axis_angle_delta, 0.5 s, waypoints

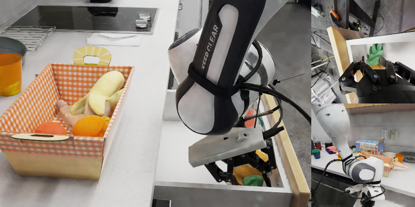R 337 -229 76, -44 -8 -89, 88 16 -45, 60. Camera 299 403 607, 32 -81 -49, -93 -37 0

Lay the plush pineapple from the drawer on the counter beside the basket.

position: 0.2 -0.2 0.1; rotation: 0.36 -0.88 0.30 0.9; gripper: 0.0
